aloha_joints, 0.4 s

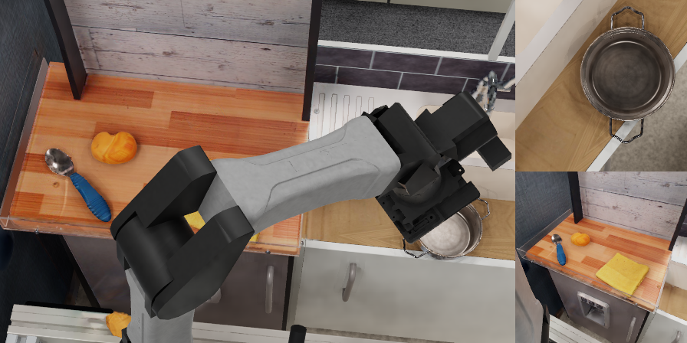R joints -53 98 75 -45 -4 0, 225 -277 176, 28 -25 -93, -78 -62 -7, 58. Camera -203 -152 1128, 44 5 -90, 11 -99 0
[-0.923, 1.713, 1.316, -0.792, -0.071, 0.002, 0.78]

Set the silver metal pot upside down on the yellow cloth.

[-0.935, 1.766, 1.341, -0.766, -0.021, -0.046, 0.78]
